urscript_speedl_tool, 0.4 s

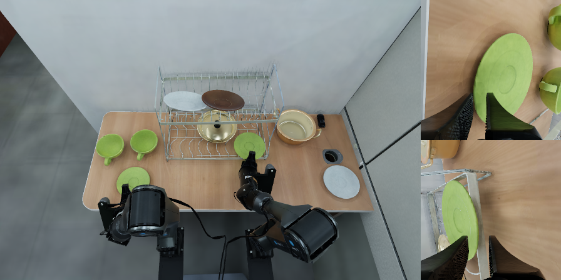R 155 863 403, 15 62 77, -12 79 -61, 23. L -274 910 287, -11 71 69, -14 -70 70, 16. Camera 936, 1 86 51, 100 -1 0

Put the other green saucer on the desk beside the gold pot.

speedl(in_tool([0.001, 0.000, 0.007, 0.04, 0.01, 0.01]), a=5) # right
rq_move(194) # right
speedl(in_tool([0.001, 0.000, 0.000, 0.00, 0.00, 0.00]), a=5) # left
rq_move(217) # left
